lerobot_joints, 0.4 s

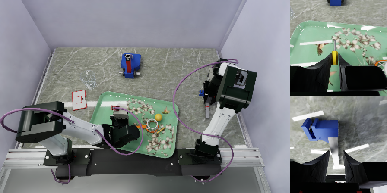R joints -19 112 73 -49 -1 -8, 301 -407 21, 2 1 -100, -18 -98 -1, 34. L joints -82 91 30 10 -70 -49, 194 55 73, 96 -6 -27, -6 -100 0, 15. Camera -197 -38 878, 53 -2 -85, -1 -100 1
{"right_j1.pos": -19.3, "right_j2.pos": 112.5, "right_j3.pos": 72.8, "right_j4.pos": -49.3, "right_j5.pos": -1.1, "right_j6.pos": -7.8, "right_grip.pos": 39, "left_j1.pos": -81.8, "left_j2.pos": 91.3, "left_j3.pos": 30.5, "left_j4.pos": 10.1, "left_j5.pos": -70.0, "left_j6.pos": -49.4, "left_grip.pos": 17}

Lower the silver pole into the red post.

{"right_j1.pos": -18.8, "right_j2.pos": 112.9, "right_j3.pos": 71.6, "right_j4.pos": -47.9, "right_j5.pos": -0.9, "right_j6.pos": -7.7, "right_grip.pos": 39, "left_j1.pos": -81.8, "left_j2.pos": 91.3, "left_j3.pos": 30.5, "left_j4.pos": 10.1, "left_j5.pos": -70.0, "left_j6.pos": -49.4, "left_grip.pos": 0}
